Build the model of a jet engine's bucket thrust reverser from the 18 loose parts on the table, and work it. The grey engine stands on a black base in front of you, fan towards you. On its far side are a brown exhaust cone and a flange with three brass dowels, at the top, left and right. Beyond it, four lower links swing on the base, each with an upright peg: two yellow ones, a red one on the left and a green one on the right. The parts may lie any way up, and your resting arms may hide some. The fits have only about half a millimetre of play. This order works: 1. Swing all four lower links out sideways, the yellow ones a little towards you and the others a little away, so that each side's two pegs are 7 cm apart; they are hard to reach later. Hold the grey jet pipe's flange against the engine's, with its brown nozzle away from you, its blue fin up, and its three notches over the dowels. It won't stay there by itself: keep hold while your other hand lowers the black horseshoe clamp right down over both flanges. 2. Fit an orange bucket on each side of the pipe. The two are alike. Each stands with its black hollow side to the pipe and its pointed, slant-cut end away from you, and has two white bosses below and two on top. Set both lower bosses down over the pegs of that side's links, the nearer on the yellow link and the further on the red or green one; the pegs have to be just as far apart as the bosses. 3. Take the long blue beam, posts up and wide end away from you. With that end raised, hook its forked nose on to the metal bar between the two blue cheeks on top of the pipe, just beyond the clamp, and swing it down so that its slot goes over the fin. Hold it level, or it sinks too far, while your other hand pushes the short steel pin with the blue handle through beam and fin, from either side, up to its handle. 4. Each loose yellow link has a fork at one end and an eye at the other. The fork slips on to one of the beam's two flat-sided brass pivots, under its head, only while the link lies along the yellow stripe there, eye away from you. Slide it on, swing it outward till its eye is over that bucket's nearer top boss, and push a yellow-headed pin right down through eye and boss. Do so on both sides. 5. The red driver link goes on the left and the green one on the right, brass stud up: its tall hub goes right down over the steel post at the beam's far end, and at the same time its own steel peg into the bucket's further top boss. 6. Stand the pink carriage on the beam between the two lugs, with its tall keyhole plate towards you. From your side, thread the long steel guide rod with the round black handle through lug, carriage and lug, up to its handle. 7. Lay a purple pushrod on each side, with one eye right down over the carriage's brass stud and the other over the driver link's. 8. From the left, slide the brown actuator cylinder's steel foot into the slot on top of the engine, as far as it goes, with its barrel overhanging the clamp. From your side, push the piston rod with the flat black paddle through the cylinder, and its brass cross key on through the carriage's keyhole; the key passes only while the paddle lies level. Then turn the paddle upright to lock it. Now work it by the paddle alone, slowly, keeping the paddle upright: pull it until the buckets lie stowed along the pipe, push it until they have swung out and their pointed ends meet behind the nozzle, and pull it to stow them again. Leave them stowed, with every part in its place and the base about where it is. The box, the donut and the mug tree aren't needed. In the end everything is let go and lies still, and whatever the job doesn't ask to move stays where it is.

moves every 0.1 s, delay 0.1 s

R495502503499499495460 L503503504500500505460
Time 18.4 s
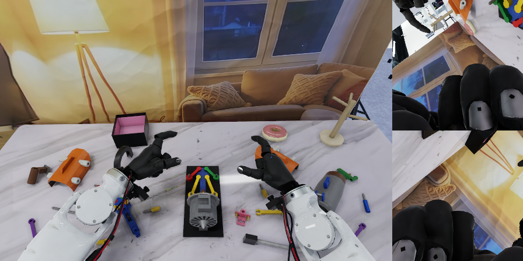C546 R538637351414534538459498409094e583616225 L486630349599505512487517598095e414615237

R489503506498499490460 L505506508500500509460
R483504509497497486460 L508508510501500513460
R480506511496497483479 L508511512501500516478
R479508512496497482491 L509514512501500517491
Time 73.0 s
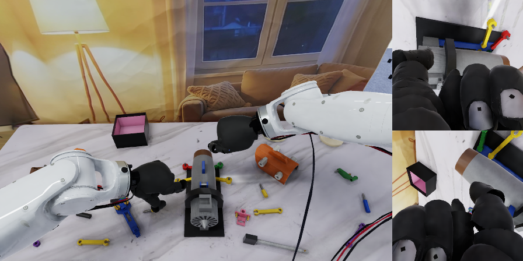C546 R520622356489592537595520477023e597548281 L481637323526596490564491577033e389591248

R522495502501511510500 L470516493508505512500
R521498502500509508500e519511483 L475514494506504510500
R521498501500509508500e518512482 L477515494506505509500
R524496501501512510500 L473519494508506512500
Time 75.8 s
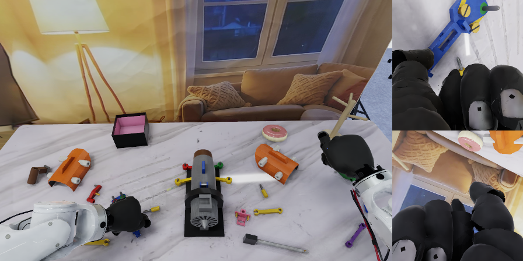C546 R591622350491576565475561425023e623558238 L451664319484597521580500560033e381584239

R521509493500515512500
R519508494501515511500
R517509494501514511500
R517510494501513512500e499510499
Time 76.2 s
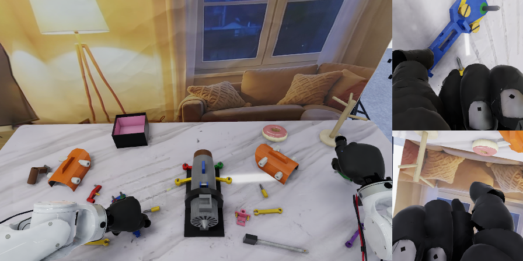C546 R598625348492574567451556433023e623559239 L451664319484597521580500560033e381584239

R517510494501514512500e499510499
R518511494501515512500
R517511494501514512500
R517510494501514511500
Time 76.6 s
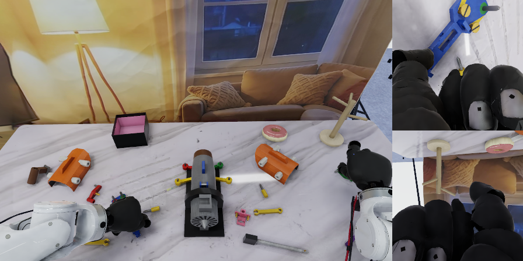C546 R604628346493571570429546447023e622562239 L451664319484597521580500560033e381584239

R518510494501514511500
R519511494500514512500
R521512494500514512500
R521513493500514511500
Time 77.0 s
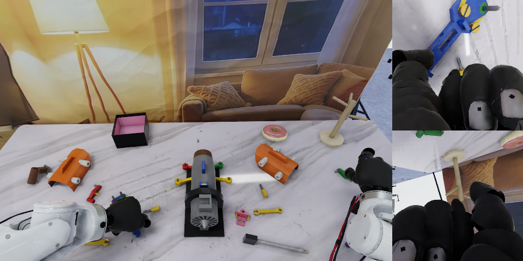C546 R611633343495569572412531464023e621565240 L451664319484597521580500560033e381584239

R521514493499514511500
R520515493499514512500
R521514493500514512500
R520515493500514511500
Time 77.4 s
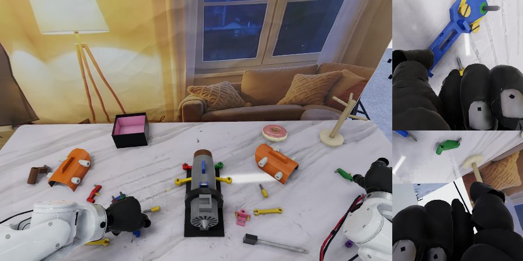C546 R619639340497569572402513483023e621567241 L451664319484597521580500560033e381584239

R520516492499515511500
R521520491497512509500
R523524490495509505500e498509497
R522522490495507503500e498509497
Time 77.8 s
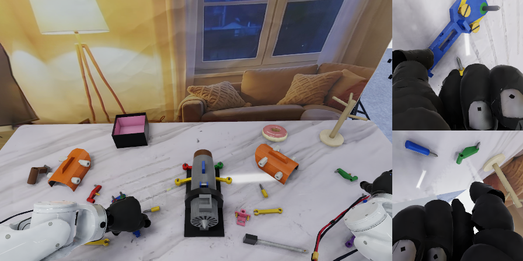C546 R626646337499571570400498501023e620569242 L451664319484597521580500560033e381584239

R519524488495506503500
R517524489495505502500
R515522490495504501500
R512517492496503500500
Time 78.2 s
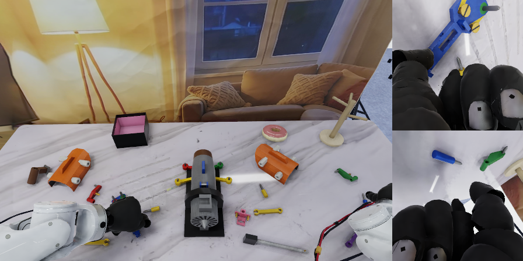C546 R633656333501576565401494509023e619572242 L451664319484597521580500560033e381584239

R509512494497502500500
R507511496498502500500
R506511497
R505511497498501500500
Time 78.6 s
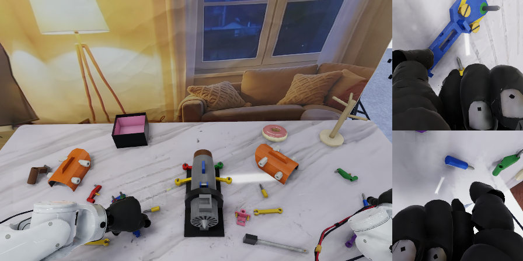C546 R635660331503578563401494512023e618574243 L451664319484597521580500560033e381584239

R505510497
R505508498
R504508498499501500500
R504508497
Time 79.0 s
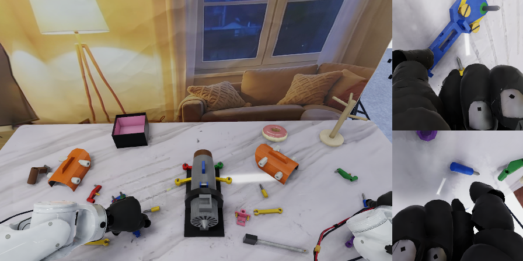C546 R635663331502579562401493513023e617575244 L451664319484597521580500560033e381584239

R504506498
R504504498
R503501498
R503501498
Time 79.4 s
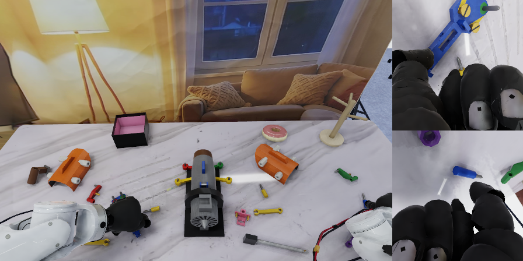C546 R635665331502579562401493513024e617576245 L451664319484597521580500560033e381584239

R503501498
R503501498
R503500499
R502500499
hold
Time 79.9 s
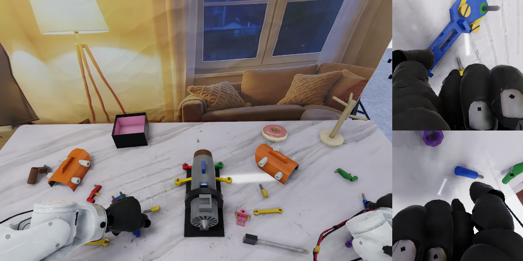C546 R636665331503579561401493513024e617576245 L451664319484597521580500560033e381584239

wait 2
R498505502 L499506502498500498500
R496511504 L498512503495500496500
R494516504 L496515505495500497500
R496516504 L497514506497500498500
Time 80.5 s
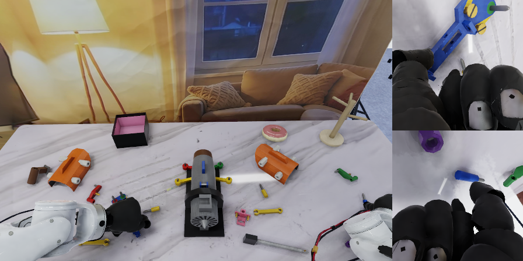C546 R635668331503579562401493513024e616578246 L451668320488598516581500559033e382585240

R497513503 L498511504
R498510502 L499509502
R498509502 L499508502
R498509502 L500507502
